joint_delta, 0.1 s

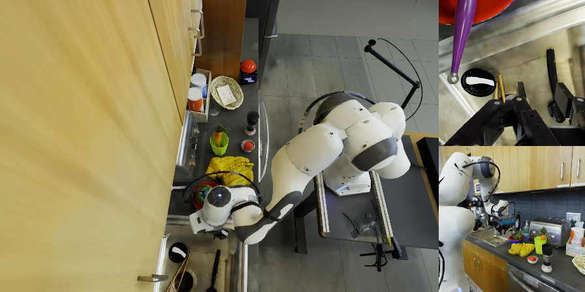R joints 24 29 2 -114 14 154 -55, 581 308 190, 10 20 -97, -93 38 -2, 39. Camera 532 422 1226, 3 -45 -89, -100 -6 -1

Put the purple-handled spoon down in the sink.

R482442482464516479522496
